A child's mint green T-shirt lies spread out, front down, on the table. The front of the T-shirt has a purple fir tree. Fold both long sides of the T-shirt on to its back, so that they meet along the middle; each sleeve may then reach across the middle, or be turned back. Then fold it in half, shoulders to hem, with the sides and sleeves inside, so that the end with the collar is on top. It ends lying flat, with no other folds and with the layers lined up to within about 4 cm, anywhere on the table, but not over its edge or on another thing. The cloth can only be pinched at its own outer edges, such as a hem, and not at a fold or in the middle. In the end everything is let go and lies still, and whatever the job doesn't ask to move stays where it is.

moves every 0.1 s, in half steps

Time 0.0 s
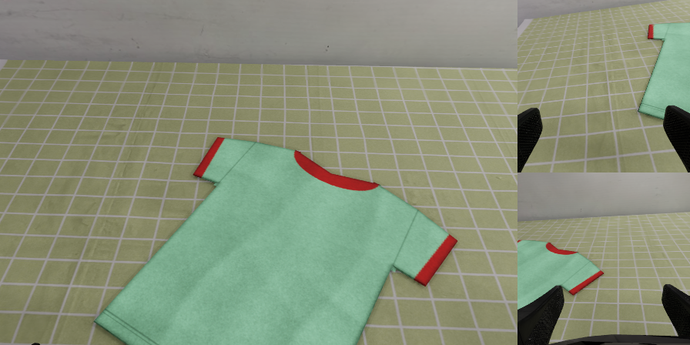C546 R573593294497524597600504502100 L431598290504538592599510492100

R499498502494500501500 L502480504494500501500
R500494503487500500500 L502460510489500501500
R499490507480500499489 L505436522483500499488
R499484510477500499489 L507420535481500497488
R500484513476500501495 L508416543478500498493
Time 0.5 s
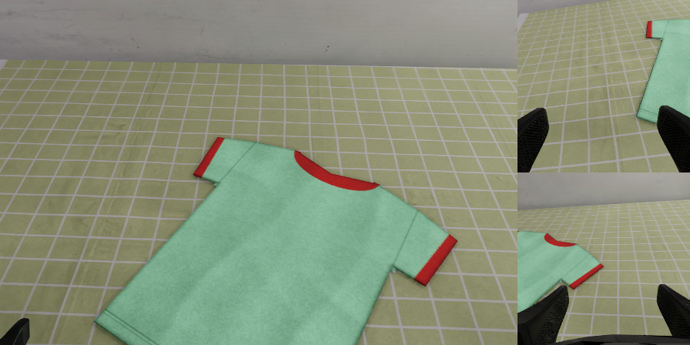C546 R573593295497535594600504501090 L432589293504548588599511490089

R499490510483500502500 L506440531486500498500
R498492514479500501492 L509450539483496489493
R499492520474500499492 L513452550478490479493
R501490521476500498500 L513454550481490479500
R494492526477494494493 L517456558482486475494
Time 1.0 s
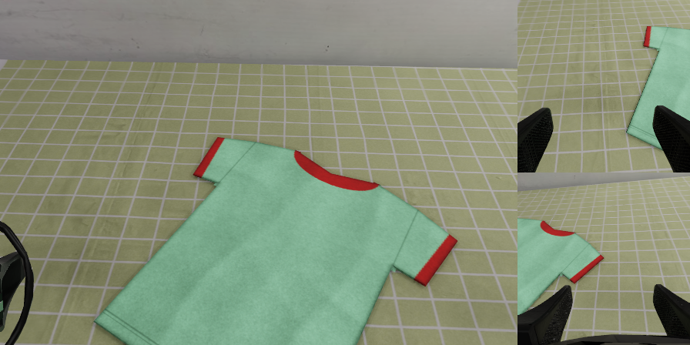C546 R573591298497550587600506500080 L434579302505559581600501493081

R488498529472490490493 L519462565479484472494
R489498525479490491500 L519470555484486476500
R487500525481486489494 L521474559482486477493
R484504528477482486494 L525478567479484475494
R485502524482482487500 L519482558483486480500
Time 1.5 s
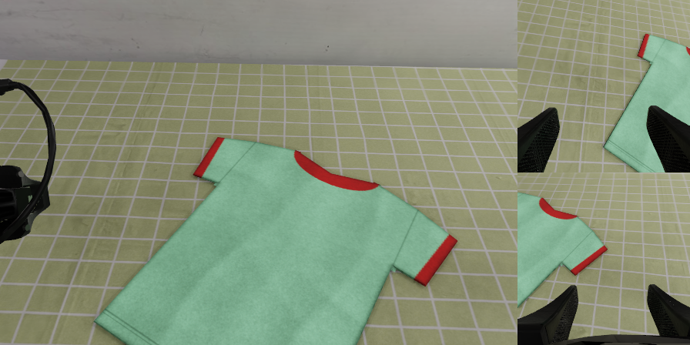C546 R570592304494564577600499508070 L437574315508569572599484504072

R480504525482480490494 L524488562484484479494
R476508529481478489494 L529496568480480478494
R480506525484482492500 L525494560484482479500
R478508526484480492495 L527500561483480480494
R474512528482476490495 L530506567483478480494
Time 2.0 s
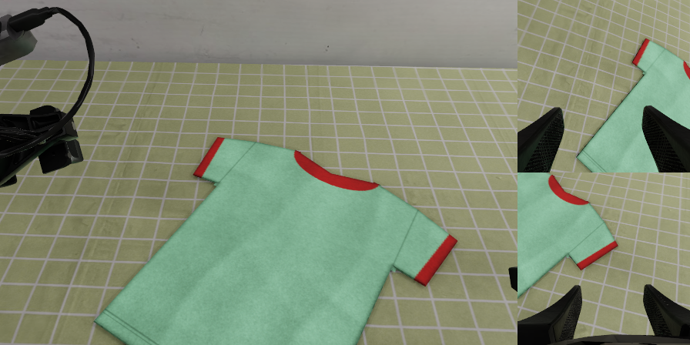C546 R566593309489573567598495521061 L443575328509577563594473520063

R475510526485478490500 L528506560484480482500
R474512525486478491494 L530514561484480482494
R470516527485476490494 L534520565481478482494
R474514525486476491500 L534518559484480484500
R472516524485476493495 L535524558484476484495
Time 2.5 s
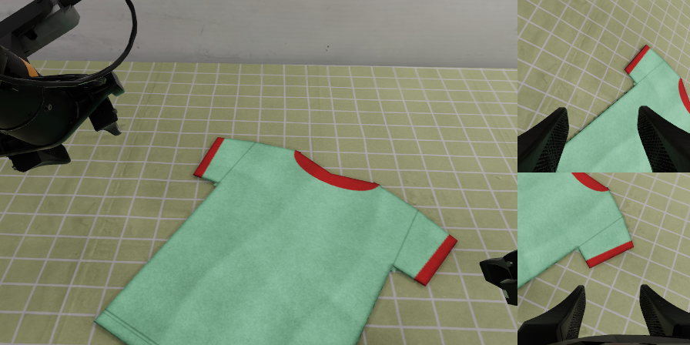C546 R561597314484582556593493537053 L449580340510584554586466537055

R470520524485474493495 L537530559483474486495
R471518523487476494500 L534530557483476486500
R468520523490474494495 L536536554483476486494
R466522521488474495495 L539542553485474487494
R468522520488474495500 L539542550486476488500
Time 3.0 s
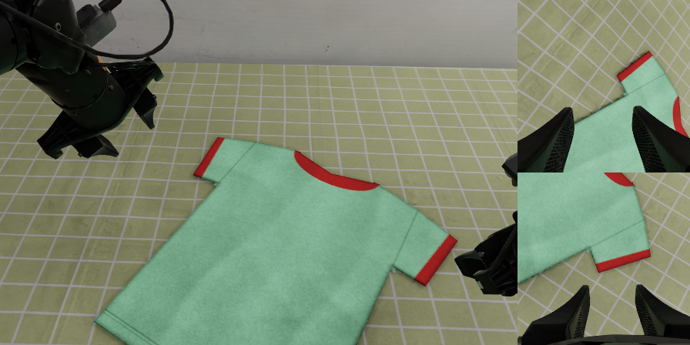C546 R555602318480587545585493552046 L456588352509589545575464556047

R466524521488474495495 L538548548485474490494
R465526520488472495495 L540552546485472490495
R466526519488474495500 L539550543485472490500
R465528517490474497495 L540556539485472490494
R466528516490474497500 L539556535485474493494
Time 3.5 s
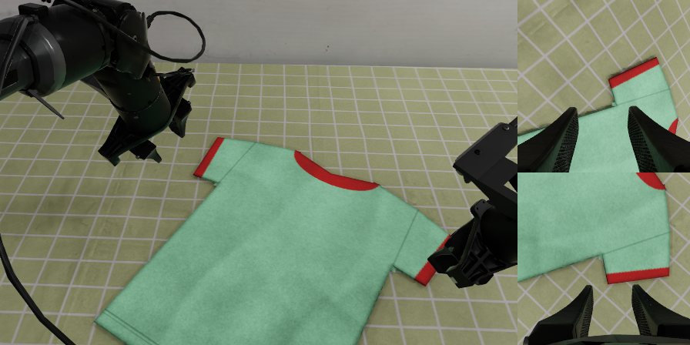C546 R549607322475591534575496566038 L464601361507593536561467572039

R467526514491474498500 L534554531487474494500
R474520509493480499500 L526540522491480495500
R478516508496484499500 L522532518493484496500
R479514506496486499500 L518526515494486498500
R481514507496486499500 L517522511496488499500
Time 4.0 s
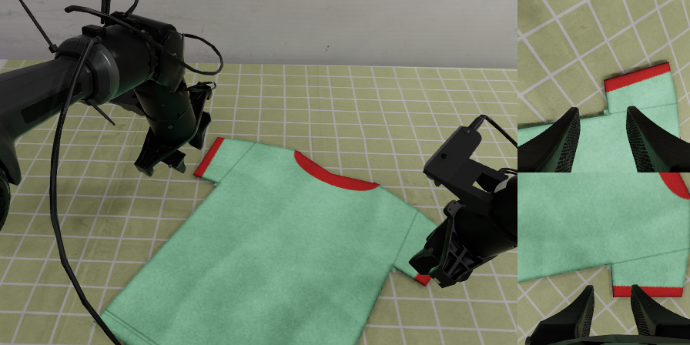C546 R545611324473592527567497574037 L469610365505595531550471582038

R483512504494488501500 L514520509496488499500
R486510504496490502500 L512516507497490500500
R487508503497492500500 L512512507498492499500
R487508503497492500500 L510512506498494499500
R487508503497492500500 L510510506498494499500
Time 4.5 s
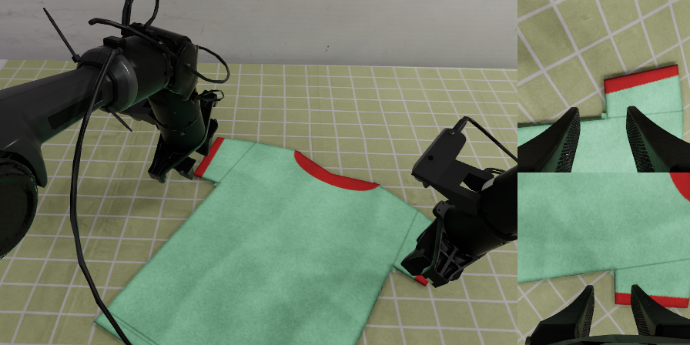C546 R543613325472593524563499578037 L471615366504596529545473585038

R487508503497492500500 L511510509498494499500
R490506502497492500500 L508506506
R492504501 L506502502
R493502499 L504498501
R494500501 L503496503
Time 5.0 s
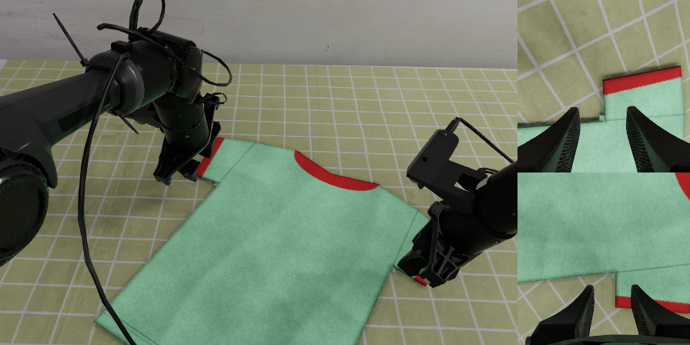C546 R542614325471593523561499579037 L472616366504596528543473586038

R494500501 L503496503
R494500501 L503496503
R496502499 L502496501
hold
hold
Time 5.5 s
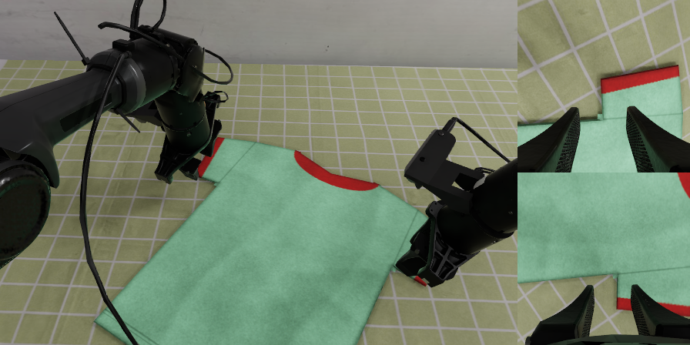C546 R542614325471593522560500580037 L472616367504596528543473586038

hold
hold
R506514505 L508510506
R511528512 L515518513
R511526512 L515516510
R512528510 L510520506
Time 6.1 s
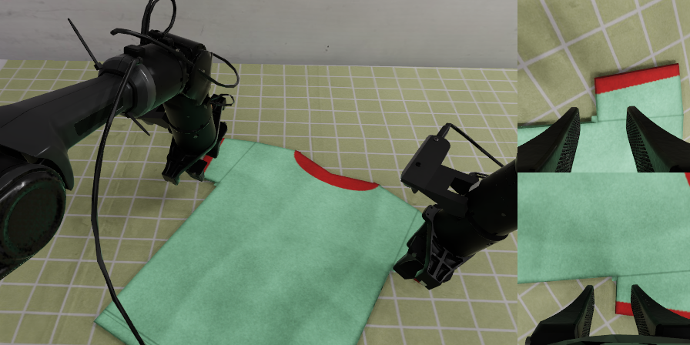C546 R542617326470593521559501581037 L474618368503596528543473586038

R512528507 L506520505
R512532505 L503520505
R512530502 L505516507
R512526502 L506512508
R510524501 L505512509
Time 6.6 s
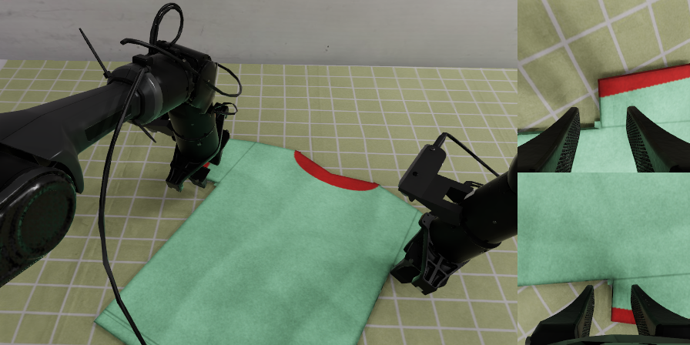C546 R542622327470593521559501581037 L474622368503596527543475587038

R510522501 L505512507
R510520498 L502512507
R510516498 L503508505
R510510498 L502506504
R510508498 L502508501
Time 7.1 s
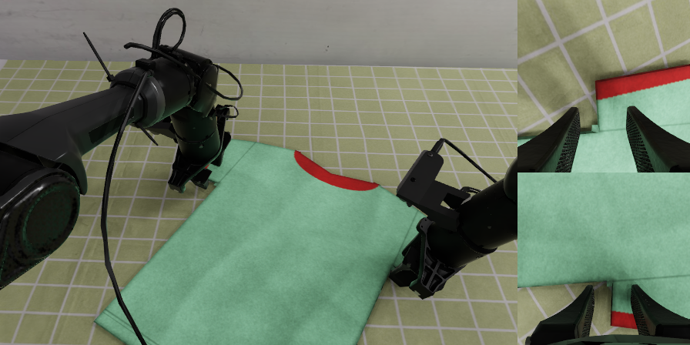C546 R542624327470593521559501581037 L475623369503596527543474586038

R510506498 L502508501
R510506498501504498486 L502508501500500500486
R510506498501504498486 L500508500500500500486
R507504498500504500494 L500506500500500500493
hold
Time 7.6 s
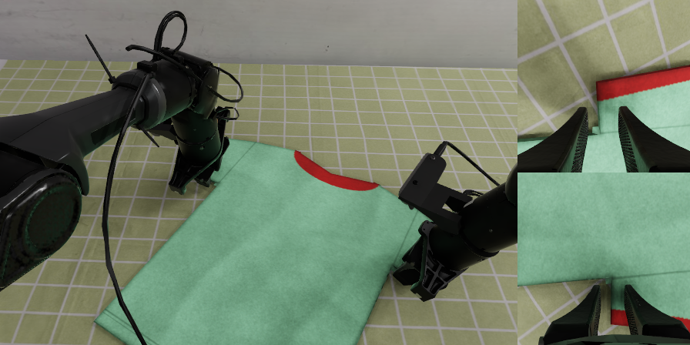C546 R543625327470593522560500580023 L475624369503596527543474587024

hold
hold
R500500500500500500477 L499502502501500498476
R500500500500500500477 L500502500501500498476
R500500500500498500489 L500502500500500500489
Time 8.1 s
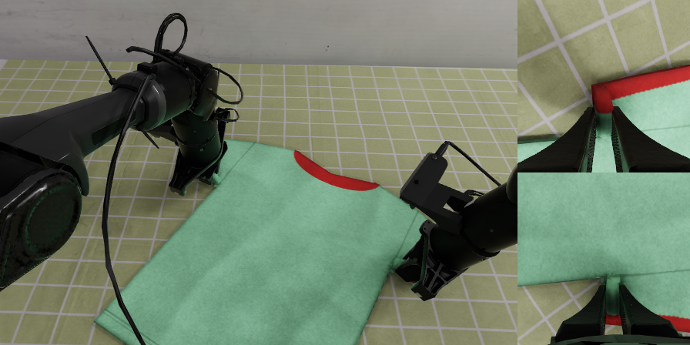C546 R543625327470593522560500580012 L475625369503596528543474586012

R500500500500498500489 L500498500500500500489
R500500500500500500489 L499498502500500500489
L499498502
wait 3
L503482500
L503466500
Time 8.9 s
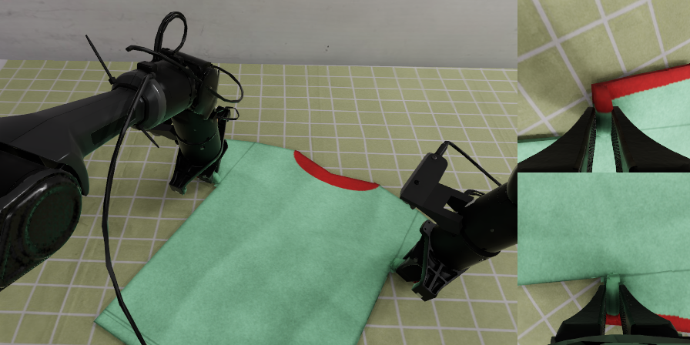C546 R543625327470593522560500580011 L475623369503596528543473586012

L509442492
L514424486
L517422486501500498490
L528420479509500495490
L537422474518500491490
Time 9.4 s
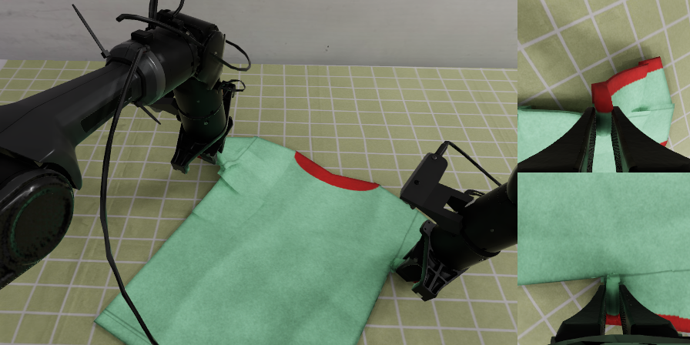C546 R543625327470593522560500580011 L478610367504595530543472586012

L540432474518500491490
L551448470514500493490
L561462465508500496490
L558474465
L562494460
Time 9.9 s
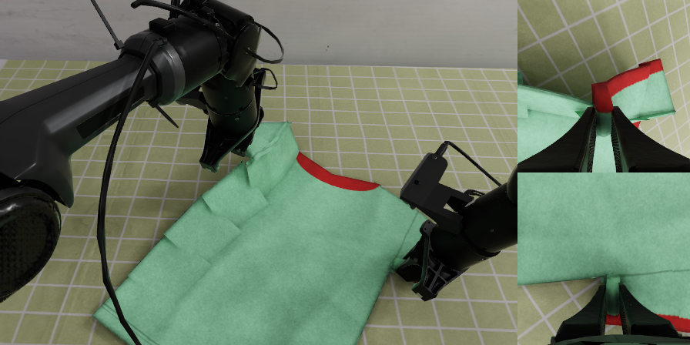C546 R543625327470593522560500580011 L490602361507593537542464583012

L563506456
L556510461
L549532463
L545550467
L539556475
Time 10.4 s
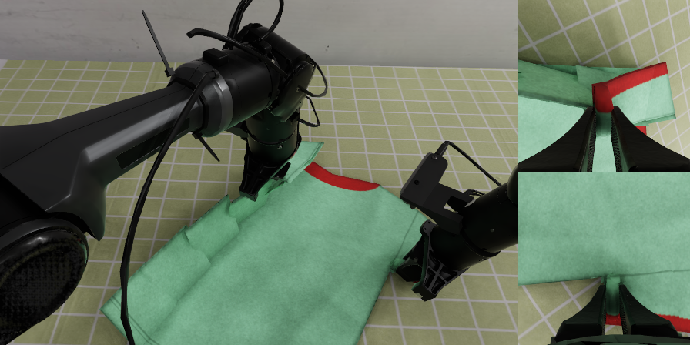C546 R543625327470593522560500580011 L501606353507593537542464583011

L531568482492498504490
L524580486486500507490
L512570492485500508490
L505550494486500507490
R498484499 L502524494489500504490
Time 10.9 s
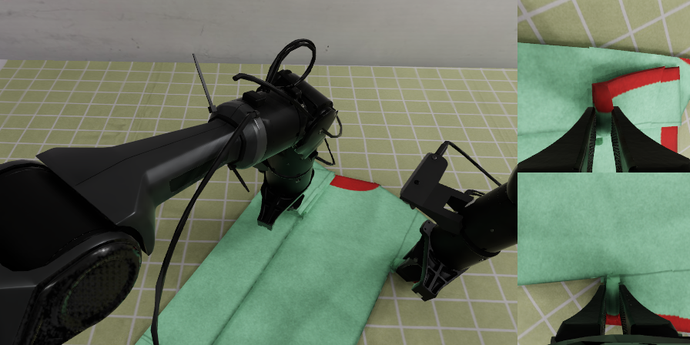C546 R543625327470593522560500580011 L505619351503595531543471586012

R497468500 L502508494494500501490
R491442505 L501502496497500500522
R484420513 L501502496497500500522
R483422514 L500502497497500500516
R475424518 L497488497
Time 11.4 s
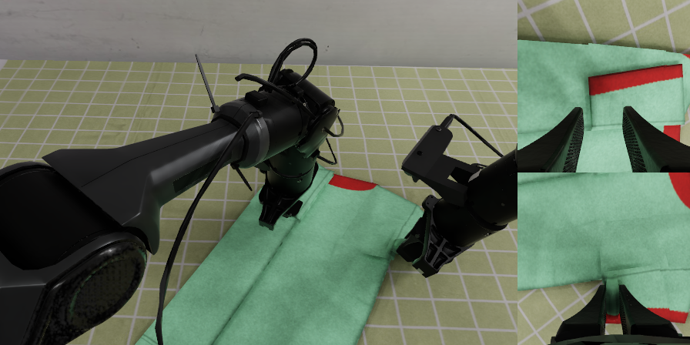C546 R541614329470593522561501579011 L505619351503595530543472586032

R465426520 L494474498
R465432523 L494468498
R456444528 L473460504500496500500
R449458533 L449450512500492500500
R445470535 L432446519501490498500
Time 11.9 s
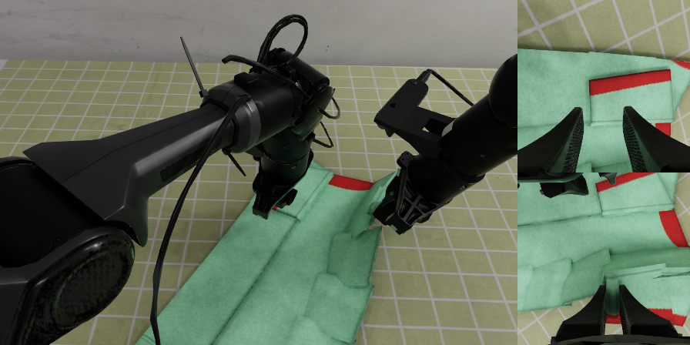C546 R531603334470593522561501579011 L502613352502596529541473587032

R444490536 L416460516498490499500
R444506536 L410474511497490500500
R442514538 L407484508497488500500
R461510528 L434490505498492499500
R468522526 L435490503500492497500
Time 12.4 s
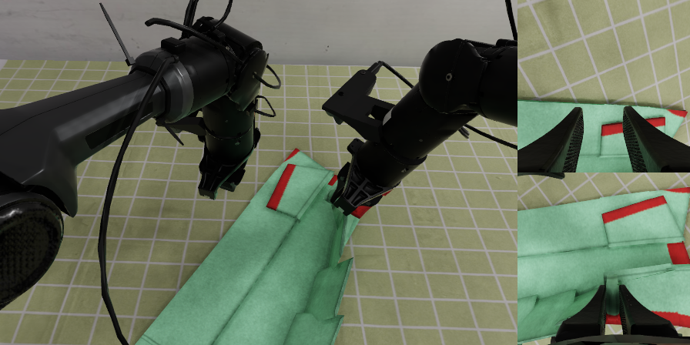C546 R520605340470593521561502579011 L485608354499596527535475590032

R468534526 L431488502503492497500
R463546532 L418486502503490497500
R472538524 L439488504503492497500
R483554512 L438488500503492497500
R492564504497496495490 L430488494501490498500
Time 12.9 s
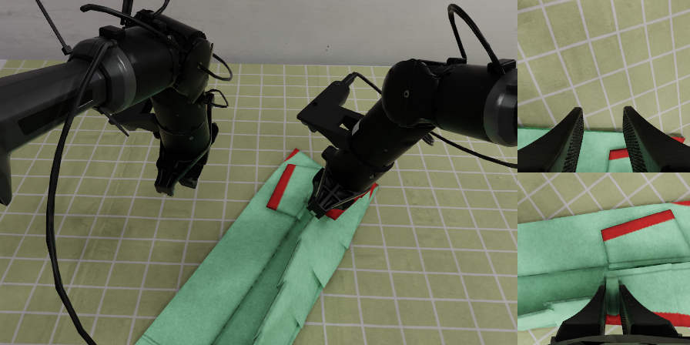C546 R514613345470593521561502579011 L471607353498597526529476593032

R492558509 L418490489501488498500
R494536510 L437490494503492497500
R496524507 L440492491503492497500
R496518505 L433492486503490497500
R496516505 L424494481503488497500
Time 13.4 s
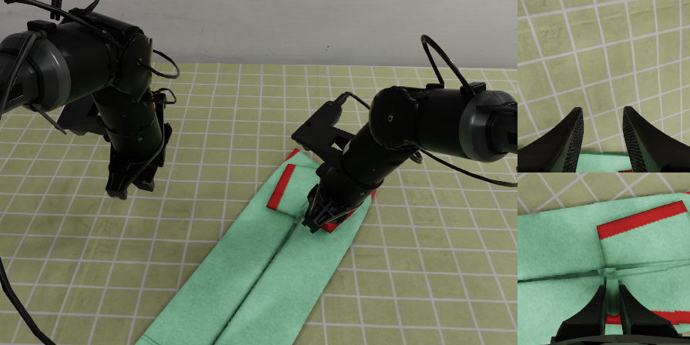C546 R514620345471593521561501579011 L456605351497597525522476595032

R497512503 L432494482503490497500
R497506503 L445494485504492498500
R497502503501498498522 L468494492
R497500503503498500523 L487496497
R497500503503498500516 L494496501
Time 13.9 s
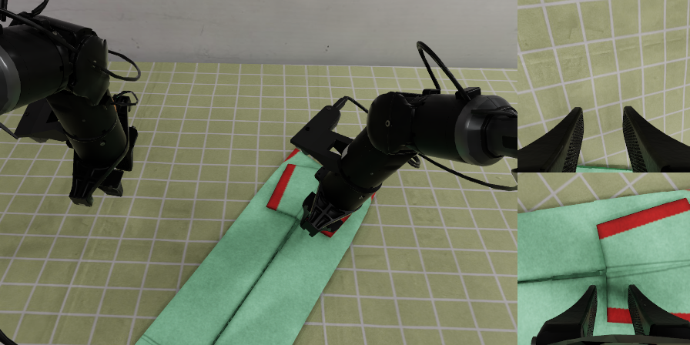C546 R514621345471593521561501579032 L448605348496597526518476595032

L497498500
L497498500
L496498502
L496498502
R502480501
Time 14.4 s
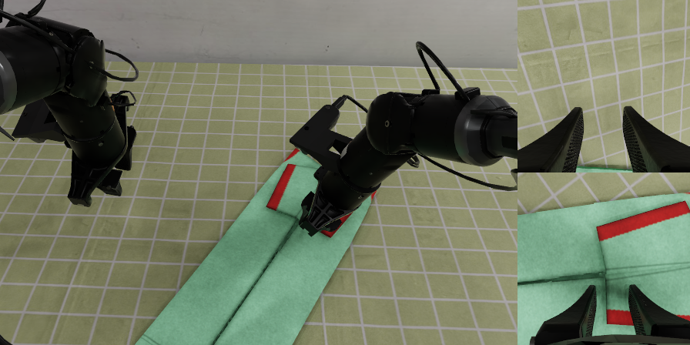C546 R514621346471593522561500579032 L448604348496596527517474595032

R503462503
R524460525499490502500
R542460546499484504500
R555468556499480504500
R560484556498478509500
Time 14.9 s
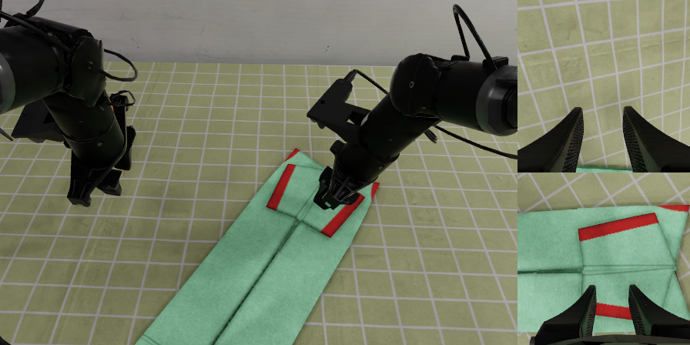C546 R520616353468593520553501585032 L448604348496596527517474595032

R558494549499476510500
R554496545501478511500
R543496536502482510500
R534494528504484511500
R528494523504486511500
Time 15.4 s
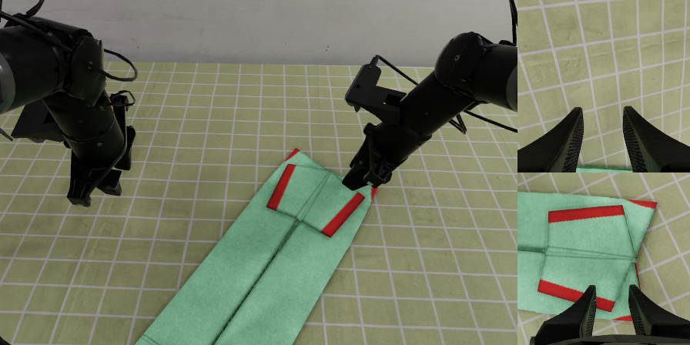C546 R530616362460590517542502591032 L448604348496596527517474595032

R523492519502488510500
R520492517502490507500
R517492511502492507500
R515492510502494507500
R515492510502494507500
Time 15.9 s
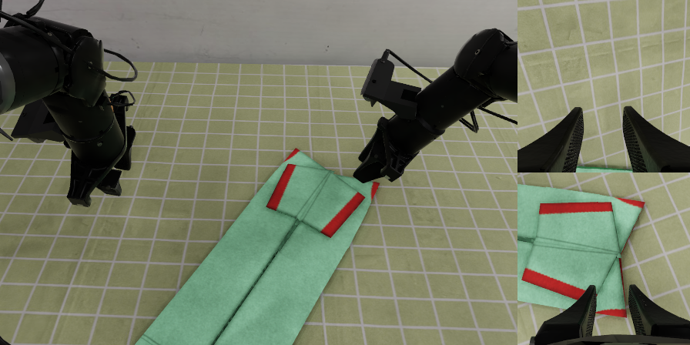C546 R534616365455588517536500593032 L448604348496596527517474595032

R515492510501494506500
R514492509501496506500
R509494505
R503494503
R500494500
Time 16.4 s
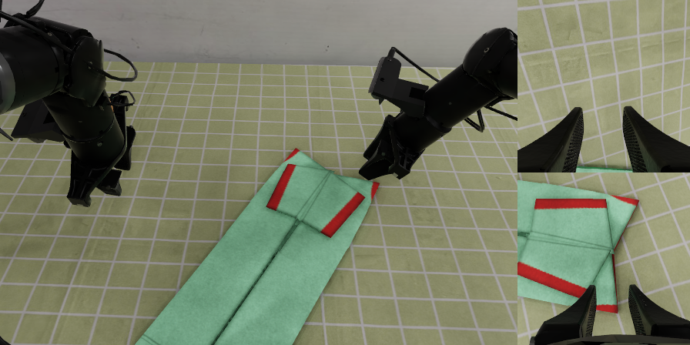C546 R536616367454587517534500594032 L448604348496596527517474595032

R500492500
R500492500
R501492498
R501494498
hold
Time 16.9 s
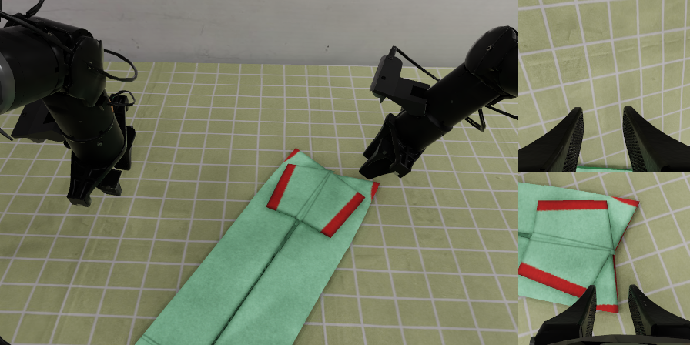C546 R536615366453587516534501594032 L448604348496596527517474595032

hold
hold
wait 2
R500512497
R503522497
R503522497
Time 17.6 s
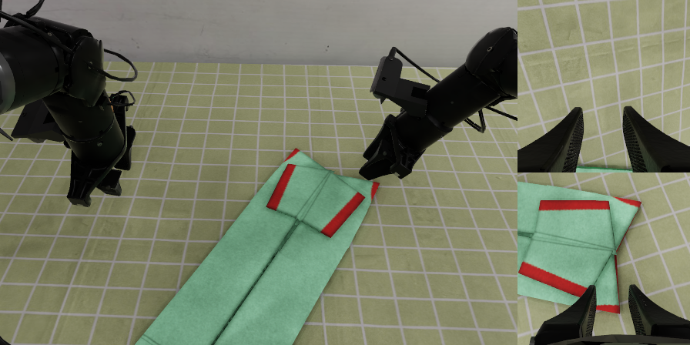C546 R535616366452586516533501594032 L448604348496596527517474595032

R503526497
R504528498
R504528498
R503528500
R503526500
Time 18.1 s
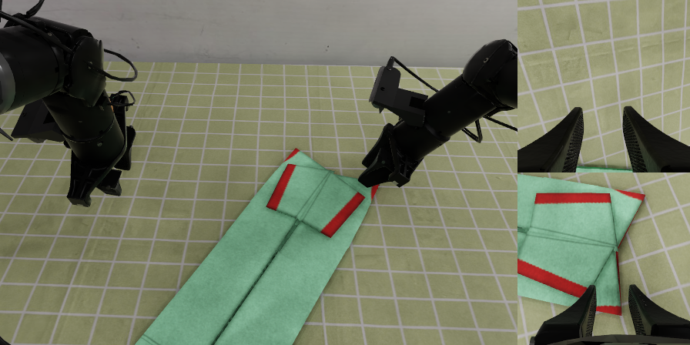C546 R536619366452586516533501594032 L448604348496596527517474595032

R503524500
R501526498
R501520498
R503516497
R503512497
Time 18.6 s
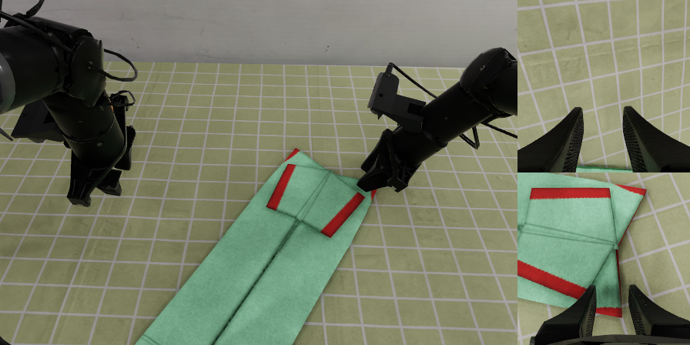C546 R536622366452586516533501594032 L448604348496596527517474595032

R501510498
R503508500500502500490
R503508500500502500490
R501508498500502500495
R501506498
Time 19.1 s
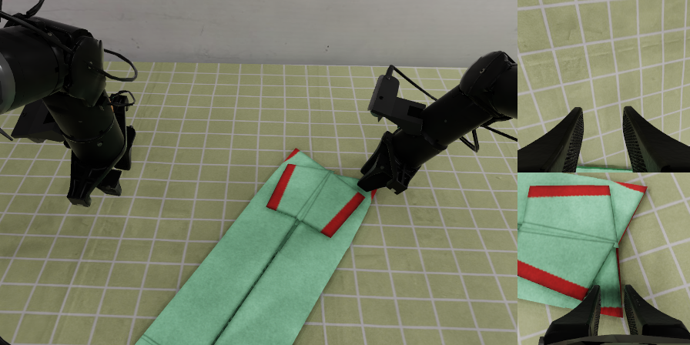C546 R536623365452586516534501594023 L448604348496596527517474595032

hold
hold
R500498500500500500477
R500498500500500500477
R500498500500500500489
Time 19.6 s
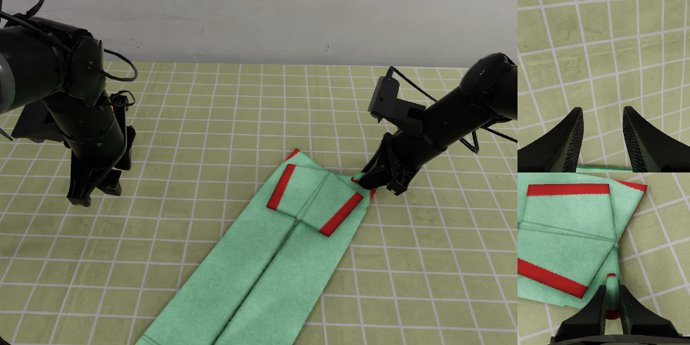C546 R536623365452586516534501594012 L448604348496596527517474595032

R500498500500500500489
R500500500500500500489
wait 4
R508488512
R516478524
R535472545505504497490
R549474557509504495490
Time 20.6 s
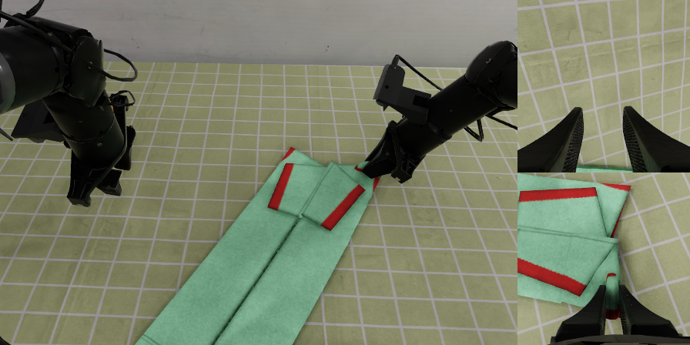C546 R539620371452586519535499594012 L448604348496596527517474595032

R550482552511504493490
R557490553508506494490
R562494557508506494490
R563496558507506495490
R568498559512508492490
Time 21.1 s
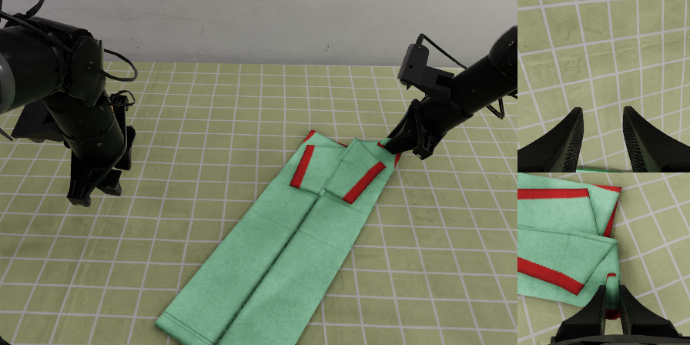C546 R550619382455585526538492592012 L448604348496596527517474595032

R566498555516508490490
R560498553519506490490
R547496544516506490490
R541494542515504492490
R535494537515502492490
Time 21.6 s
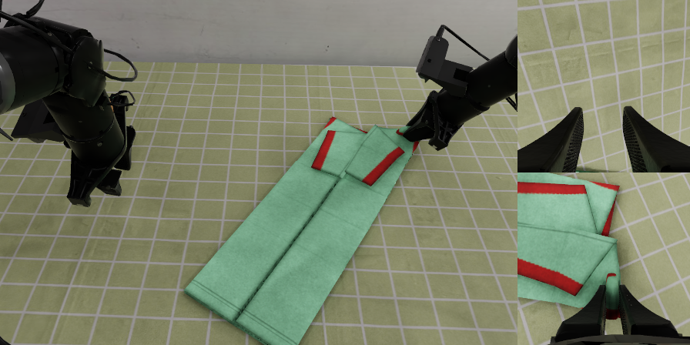C546 R559619390460585535541483590012 L448604348496596527517474595032

R533494535514502493490
R530494530512502492490
R528494526511502493490
R525494523511502493490
R522494524511502493490
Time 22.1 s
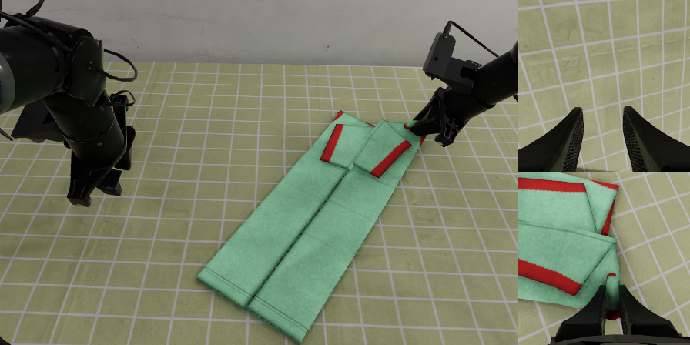C546 R563620394462584539541478588012 L448604348496596527517474595032

R522492524509502495490
R522492524509502495490
R520492519508502494490
R515494513507502495490
R511494509504500495490
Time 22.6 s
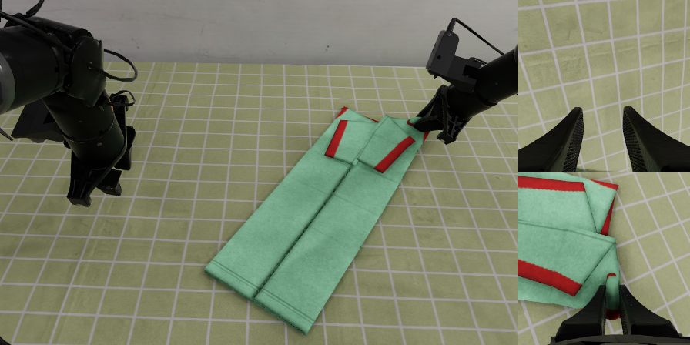C546 R565620396463583542541474587012 L448604348496596527517474595032

R511494509
R509492508
R509494505
R506496502
R504498501
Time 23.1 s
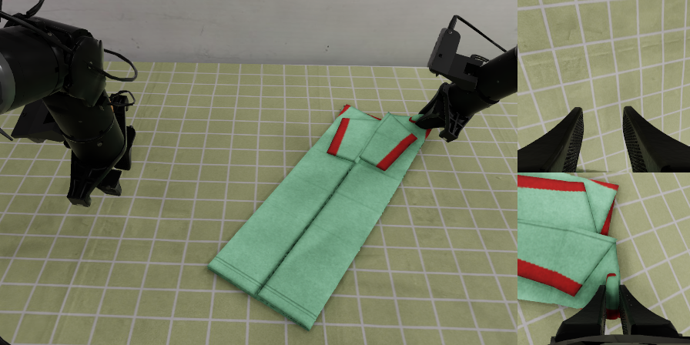C546 R566619397464583543541472587012 L448604348496596527517474595032

hold
hold
hold
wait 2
R497484497497502495490
R495468496493502489490
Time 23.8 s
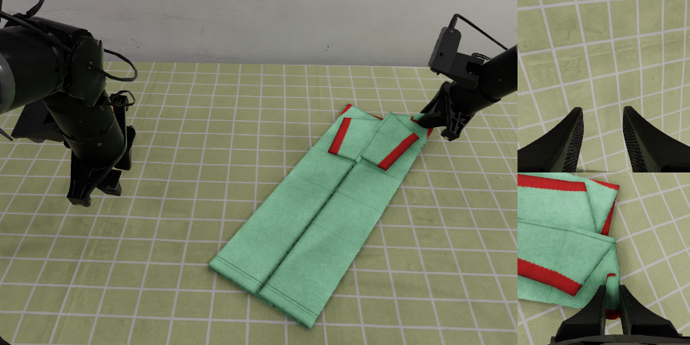C546 R567618398466584542540472587012 L448604348496596527517474595032

R475444471490508481490
R453428447485512474490
R434418432487514478490
R426410423490512484490
R426414417495510491490
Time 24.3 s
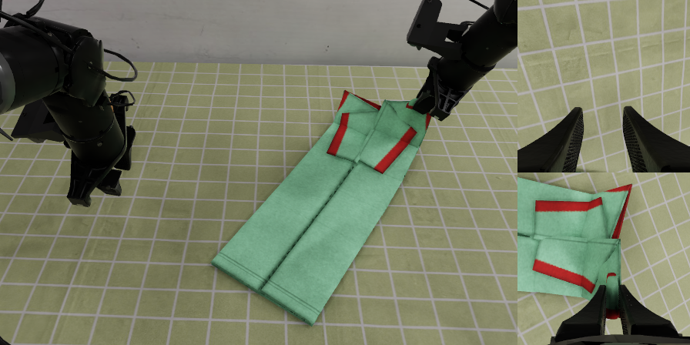C546 R557602387482591538542473586012 L448604348496596527517474595032

R430420413495510493490
R437436419498508496490
R444446427501508496490
R447454432503506497490
R449464436509506495490
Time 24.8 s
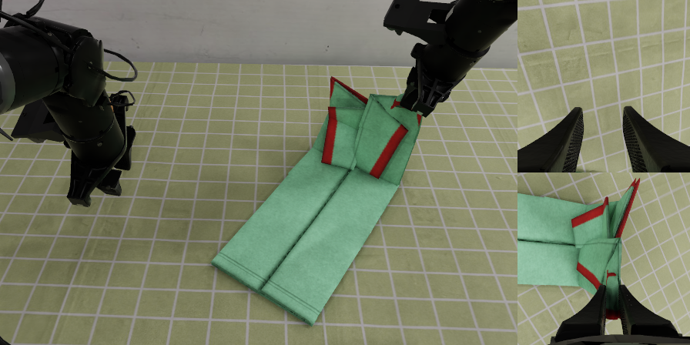C546 R546589371488592538546472584012 L448604348496596527517474595032

R447470435516504490490
R447476435520502488490
R444486433522500490490
R446496434522500490490
R447502432522500490490
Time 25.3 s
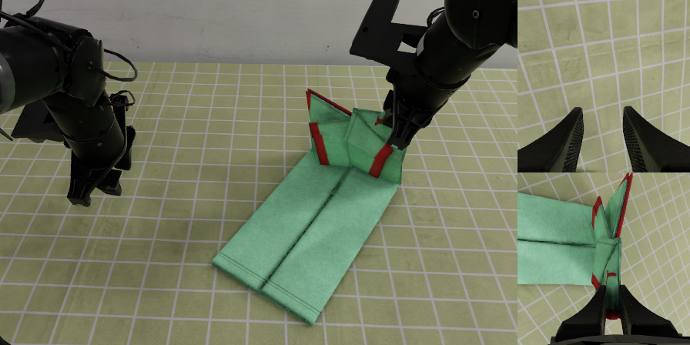C546 R536586357496588548544458580012 L448604348496596527517474595032

R446510434522500490490
R446514434522500490490
R447518435520500491490
R449520434520500491490
R449522434522498492490
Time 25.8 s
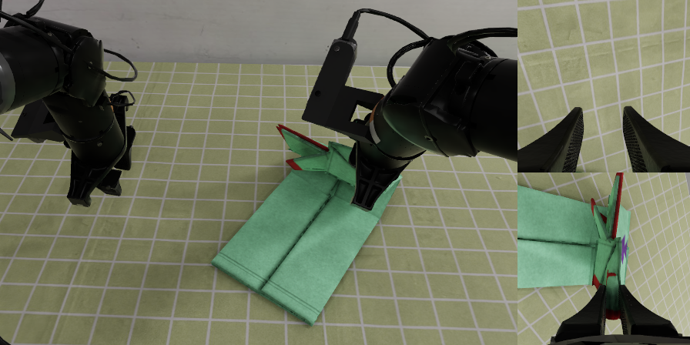C546 R526590343505580559539444573012 L448604348496596527517474595032

R449524434522498492490
R449526434523498491490
R449526434522500490490
R454528433520500488490
R460534433520502485490
